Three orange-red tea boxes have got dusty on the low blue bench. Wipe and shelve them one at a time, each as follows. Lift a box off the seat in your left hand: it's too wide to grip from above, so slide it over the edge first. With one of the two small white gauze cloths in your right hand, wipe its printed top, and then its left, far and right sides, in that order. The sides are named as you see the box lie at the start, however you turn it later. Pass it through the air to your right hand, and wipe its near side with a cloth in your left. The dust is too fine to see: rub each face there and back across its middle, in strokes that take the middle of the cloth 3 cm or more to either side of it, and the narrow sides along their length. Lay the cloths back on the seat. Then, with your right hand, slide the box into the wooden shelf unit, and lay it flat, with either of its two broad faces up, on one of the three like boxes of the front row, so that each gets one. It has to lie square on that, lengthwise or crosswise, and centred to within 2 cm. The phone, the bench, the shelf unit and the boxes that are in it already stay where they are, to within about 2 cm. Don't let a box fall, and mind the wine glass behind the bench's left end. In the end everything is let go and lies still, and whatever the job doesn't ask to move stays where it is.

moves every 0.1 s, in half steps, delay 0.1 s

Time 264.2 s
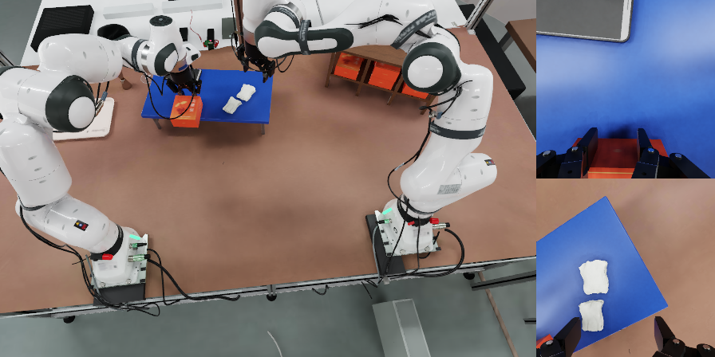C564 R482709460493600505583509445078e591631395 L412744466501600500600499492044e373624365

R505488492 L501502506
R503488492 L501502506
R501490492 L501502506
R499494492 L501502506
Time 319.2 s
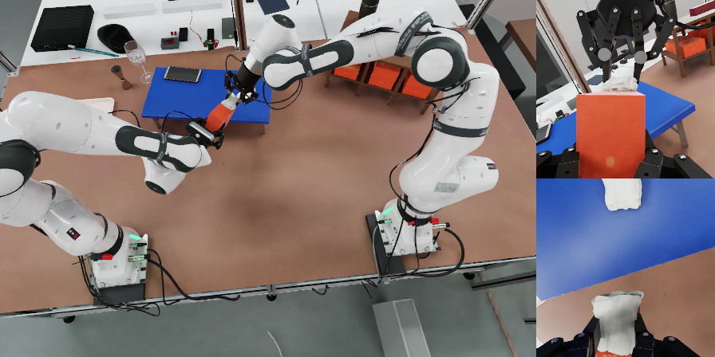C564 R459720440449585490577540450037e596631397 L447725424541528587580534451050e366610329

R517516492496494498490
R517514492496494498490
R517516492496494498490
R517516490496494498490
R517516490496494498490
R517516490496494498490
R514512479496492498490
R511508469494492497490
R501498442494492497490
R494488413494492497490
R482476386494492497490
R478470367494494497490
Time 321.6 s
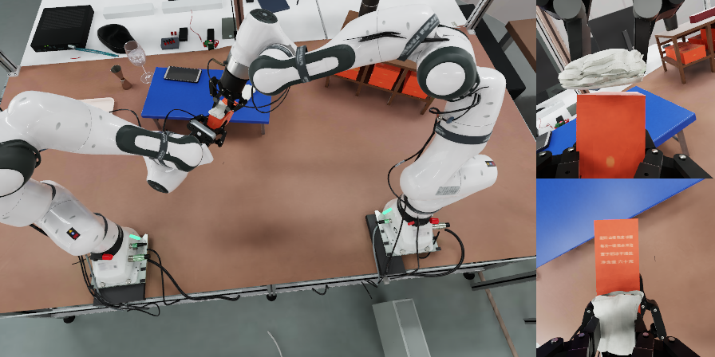C564 R453704421460591491582531452037e591625387 L450722426542525587580534451050e366610328

R502488679519508452490 L524502474494496499490
R488502627509506467490 L520504476494496499490
R482514613507504472490 L531500471494496499490
R488514587504504478490 L516508475494496499490
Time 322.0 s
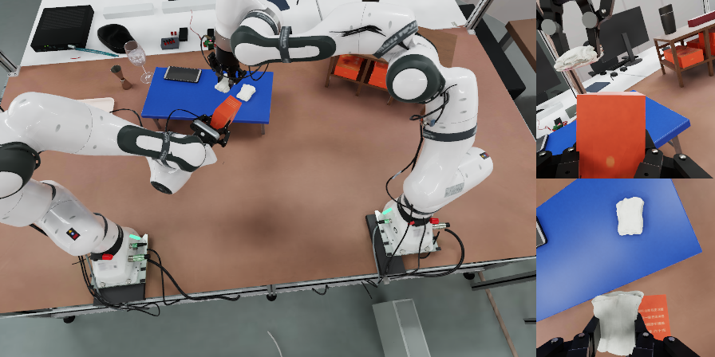C564 R456701445482598503586517451037e579635391 L453720424542524587581533452050e366610328

R495542574504504482490 L525504472492494499490
R496572562505502484490 L533500471492494499490
R500618542503498490490 L543494466492492499490
R504650526503498494490 L551492465492494497490
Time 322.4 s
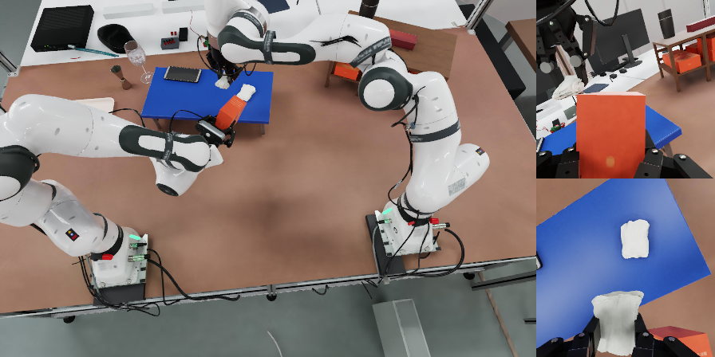C564 R455711455492599506585510449037e568649395 L459717421541524588582532453050e367610327

R503652516 L554494463492494497490
R507646509 L553496465492494497490
R512606505 L551500469492494499490
R514570505 L553500471492492499490
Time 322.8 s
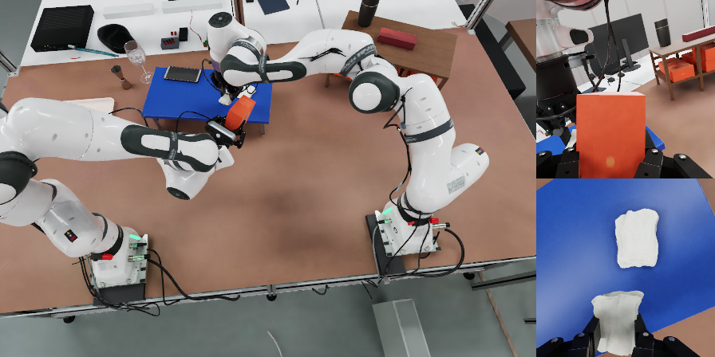C564 R453737457493600505586509449037e565656399 L468711417541523588584529454050e368610326

R515538507 L553504471492492499490
R513522507 L557506471492492499490
R513514509 L557510471492492499490
R513510509 L559510473492492499490
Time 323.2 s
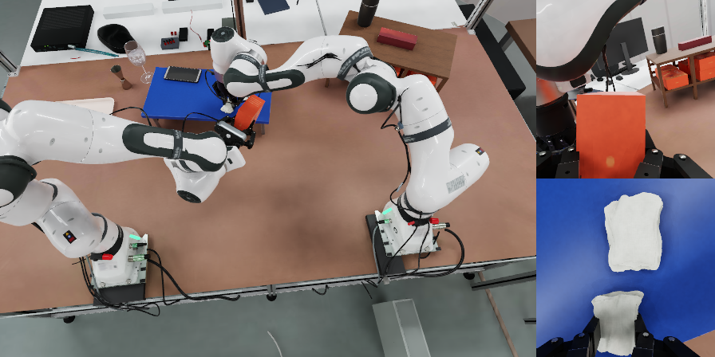C564 R454746457493600505586508449037e565659400 L476705413540523589585526455050e369610325

R513504509502498500539 L559510473492492499490
R513498509502498500539 L559510475492492499490
R511494509502498500539 L559510475492492499490
R511492509502498500533 L559510475492492499490
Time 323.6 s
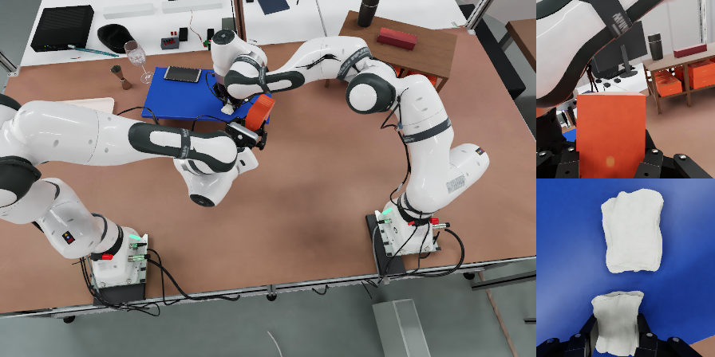C564 R454748457493600505586508449049e565659400 L486701409539522590587524457050e372611326

R511472509502498500520 L550516477492492499490
R511452511502498500508 L544520480492494501490
R513416509 L527528488492494503490
R515382507 L513532493494494503490
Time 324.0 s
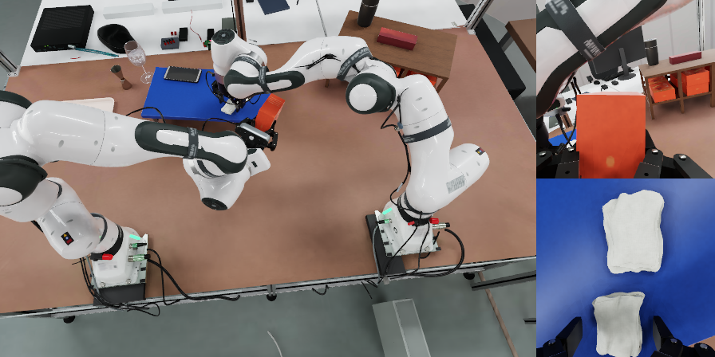C564 R453747457493600506585509449076e565659400 L493697405538522590588521458050e375612328

R539356496489492505500 L502536498494494503490
R561344488477486512500 L498536498494494503490
R601346475458476522500 L498536496494496503490
R638352465445470531500 L498534496494496503490
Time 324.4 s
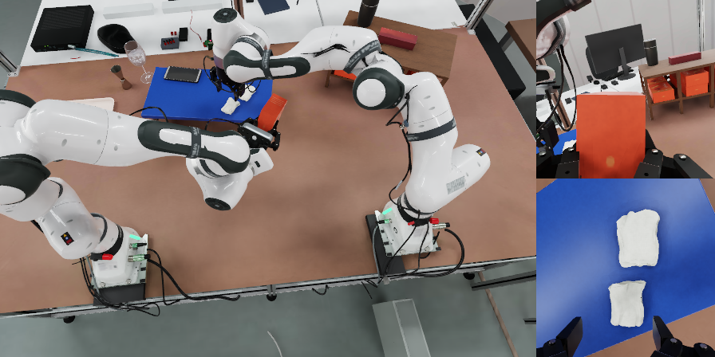C564 R455729458488599500586511450075e570652400 L494697405537522590588521458050e376612328

R662368447436468536500 L500530496496496504490
R671382429434468538500 L500520498
R665402405432470538513 L502510500
R655416388432474540513
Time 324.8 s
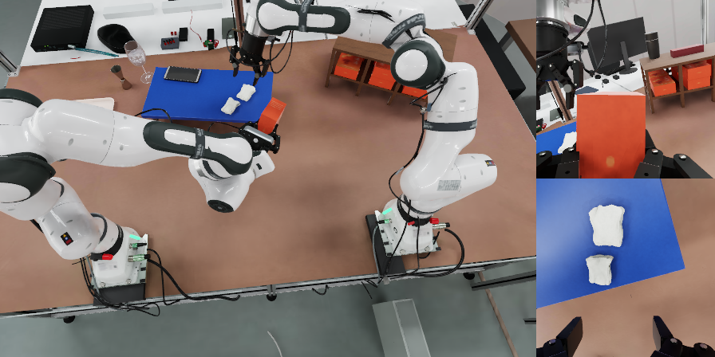C564 R475708454470589465589513457075e592641406 L494702405535525590589521459050e378613330

R645434371432478542513e643442477
R639446362434480544500e635448468 L498494500
R611472360444486537500 L496496500
R584494357455490532500 L496498500
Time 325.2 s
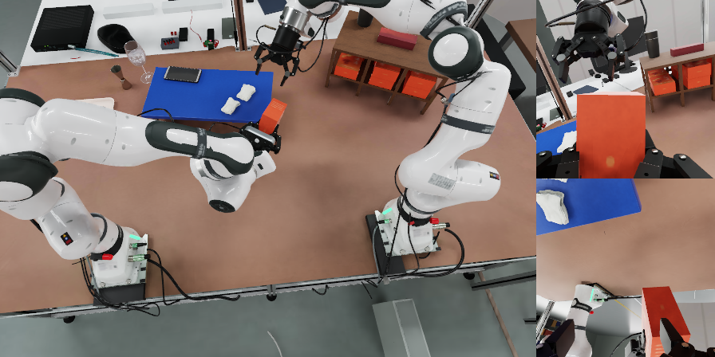C564 R495697438458561432590517460088e613636407 L495702405535525590589521459050e379613330

R536516369474494520500 L496498500
R503532380487496511500 L496498500
R479536402 L496498500
R471536419 L496498500
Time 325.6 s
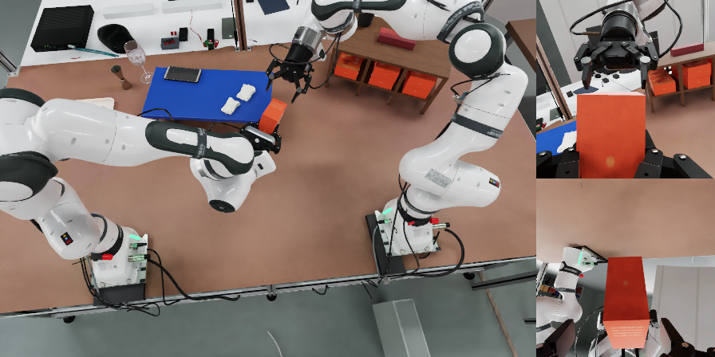C564 R501699421456543421590520461088e623634405 L495702405535525590589521459050e379613330

R479530440508504501500 L496498500
R486524457508504501500 L496498500
R494516475508504501500 L496498500
R501510486508504501500 L496498500
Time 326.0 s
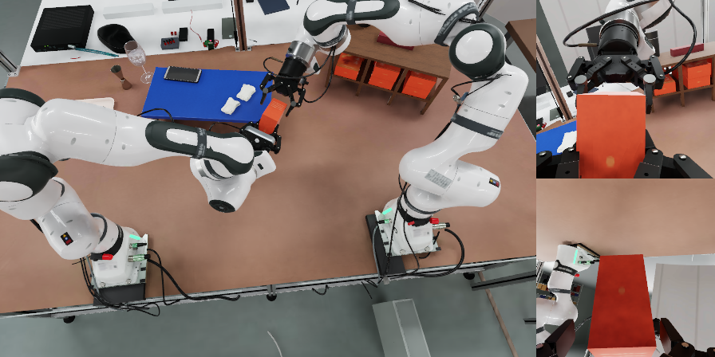C564 R496703412457542421590519461088e622633404 L495702405535525590589521459050e379613330

R503506494506504503500 L496498500
R504504496506504503500 L496498500
R504504496506504503500 L496498500
R504504496506504503500 L496498500
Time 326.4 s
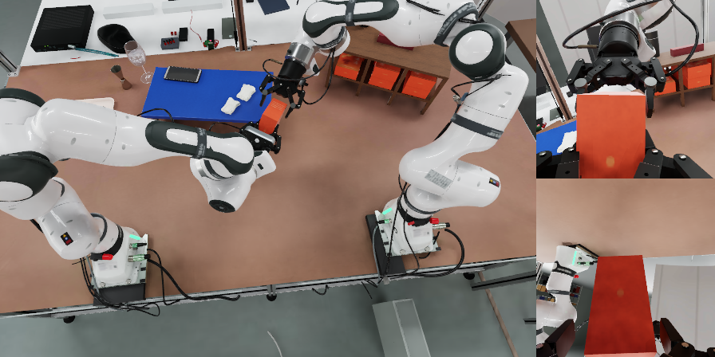C564 R496703411456543421590520461088e621632403 L495702405535525590589521459050e379613330

R506506497506504501500 L496498500
R508506501506502499500 L496498500
R508504503506502499500 L496498498
R504500502
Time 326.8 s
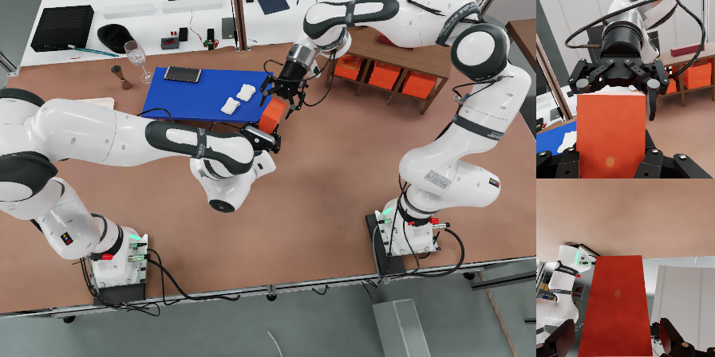C564 R496704411455543422589521460088e621630401 L495702405535525590589521459050e378613330

hold
hold
hold
hold
